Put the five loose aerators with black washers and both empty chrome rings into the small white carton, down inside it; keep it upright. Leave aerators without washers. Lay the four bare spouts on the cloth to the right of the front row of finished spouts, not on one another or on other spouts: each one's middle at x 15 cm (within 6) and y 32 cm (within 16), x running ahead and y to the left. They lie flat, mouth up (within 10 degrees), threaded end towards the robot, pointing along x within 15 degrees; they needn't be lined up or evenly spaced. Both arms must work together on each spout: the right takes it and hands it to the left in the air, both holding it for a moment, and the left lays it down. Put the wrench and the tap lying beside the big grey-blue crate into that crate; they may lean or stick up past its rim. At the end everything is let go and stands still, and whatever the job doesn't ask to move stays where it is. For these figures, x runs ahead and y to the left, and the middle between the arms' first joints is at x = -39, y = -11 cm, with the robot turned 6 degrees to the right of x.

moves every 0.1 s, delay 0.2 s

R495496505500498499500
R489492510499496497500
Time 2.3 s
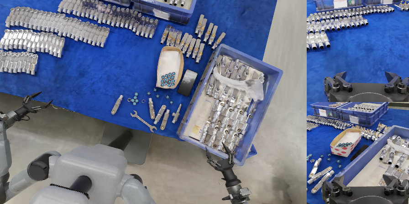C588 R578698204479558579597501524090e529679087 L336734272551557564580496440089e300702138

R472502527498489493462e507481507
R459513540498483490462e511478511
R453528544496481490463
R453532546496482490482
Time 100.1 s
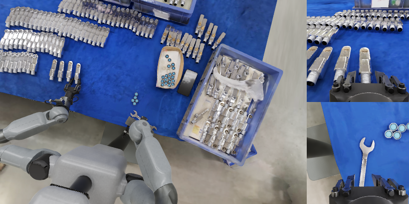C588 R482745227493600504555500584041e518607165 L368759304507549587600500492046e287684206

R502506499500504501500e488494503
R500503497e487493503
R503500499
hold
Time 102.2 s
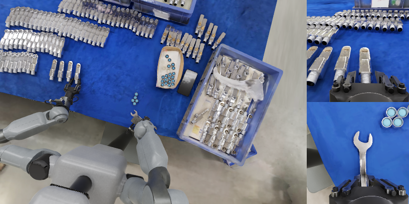C588 R483762228492599506561500579015e510607181 L368759304507549587600500492046e287684206

R501502497499500500486
R501502497
R501502497
R501502497
R501502497
R502493497 L500496498
R503483498 L500491497
R513463505500498499490 L499478495
R523449509499497499490 L499468492
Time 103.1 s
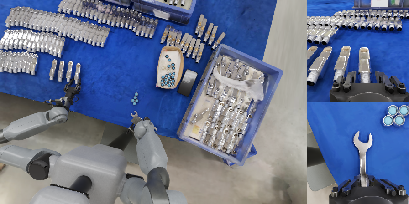C588 R483759227492600504561502579015e509605177 L368758303507549587600501491046e287685203

R539446517500498499490 L500462491
R549450518499497500490e496495471 L500462491
R556459518498498500490e502499485 L500464492
R562465518498498498490 L500468493
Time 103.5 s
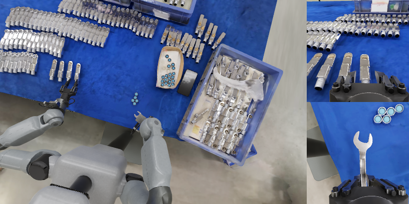C588 R496740229491600498555507583015e508603164 L368745299507550586600501492046e285688194

R563472516498498499490 L500477496
R565476515498498499490e531515500 L500485498
R566482512499499499490e540521498 L499493499
R563487513500499501490 L499497500
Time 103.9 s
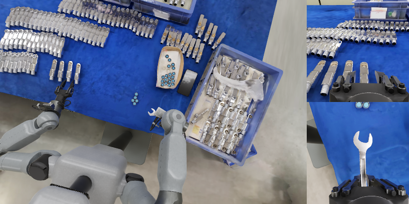C588 R526726234495600492551509585015e514605163 L368736297507549587600500491046e285691188

R565491510 L498499501
R569494508501501500490e536526500 L499499501
R569498505503503500490e541531494
R565502507505503502490
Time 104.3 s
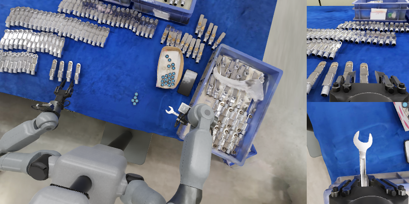C588 R550722237496600491550510586015e525612163 L368735297507549587600500491046e285691187

R566506503505504501490
R569510501505505500490e532534498
R567517498505506500490e535539495
R563523500507506501490
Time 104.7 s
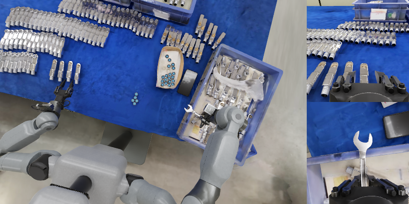C588 R578723238496600498553504585015e538624163 L368735297507549587600500491046e285691187

R554531498506505501490
R547537498506505500490
R528534498503503500490e518530497
R513527497e514524496
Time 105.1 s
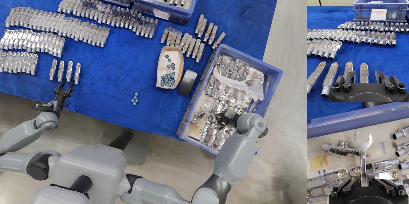C588 R601736237496600507559496581015e549637162 L368735297507549587600500492046e285691187

R502515502
R502509501501501501490
R501503502501501500516
R500502501501501500516
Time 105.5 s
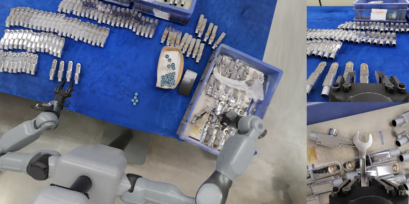C588 R603742237495600508560497580016e552643162 L368735297507549587600500492046e285691187

R500501501501500500514
hold
hold
hold
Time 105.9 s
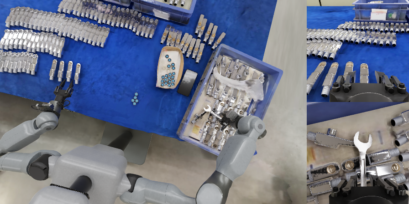C588 R603742237495600509560496580030e552643161 L368735297507549587600500492046e285691187

R500490500
R500480500500501499500
R501462500500503495500
R501449500501504492500
R500456501502501494500e492486483
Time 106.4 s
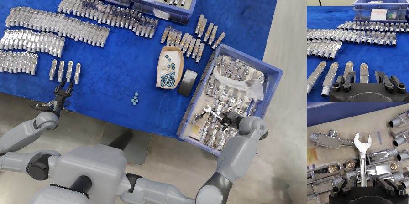C588 R604735236498600508562495578030e551641160 L368735297507549587600500492046e285691187

R500470500502499496500e497494484
R499488500
R498497500
hold
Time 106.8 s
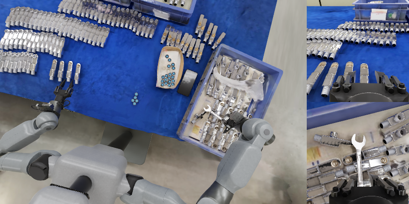C588 R604722237505599510562489578030e549636155 L368735297507549587600500492046e285691187

hold
hold
hold
hold
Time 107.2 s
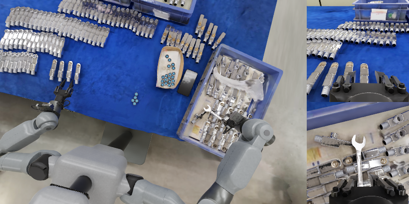C588 R604722237505599510562489578030e549636155 L368735297507549587600500492046e285691187

hold
hold
hold
hold
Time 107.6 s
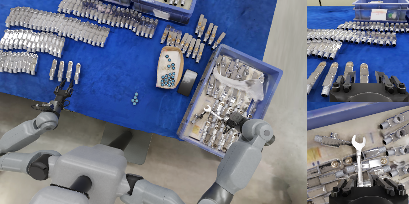C588 R604722237505599510562489578030e549636155 L368735297507549587600500492046e285691187

hold
hold
hold
hold
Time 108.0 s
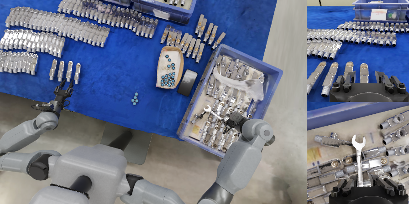C588 R604722237505599510562489578030e549636155 L368735297507549587600500492046e285691187

hold
hold
hold
hold
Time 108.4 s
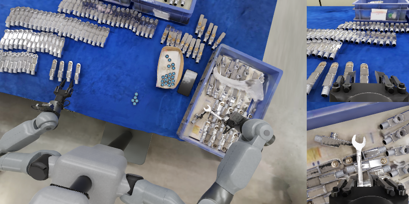C588 R604722237505599510562489578030e549636155 L368735297507549587600500492046e285691187

done
